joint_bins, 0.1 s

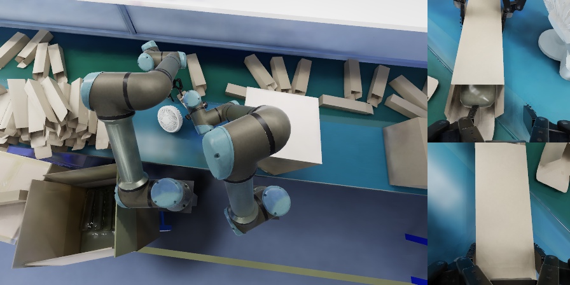R joints 119 -63 116 -158 -97 166, 475 157 26, 31 2 -95, 64 -74 19, 69. L joints 94 -48 79 -93 -111 -31, 582 298 22, -43 -38 -82, -66 75 0, 60. Camera -40 34 972, 34 2 -94, 7 -100 1

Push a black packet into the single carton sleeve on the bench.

128 128 128 128 128 128 198 127 127 130 130 126 129 173
